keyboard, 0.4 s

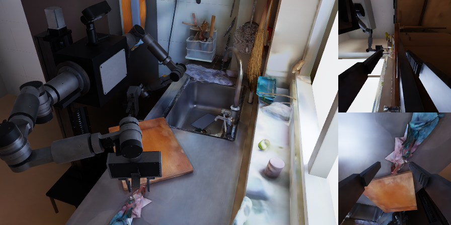R -102 725 598, 1 99 15, -100 1 -3, 57. L -218 802 1148, -9 1 -100, 0 100 1, 49. Camera 822, 0 56 83, 100 0 0

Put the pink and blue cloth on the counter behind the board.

R> a8 f4 s6 k1 e8 z13
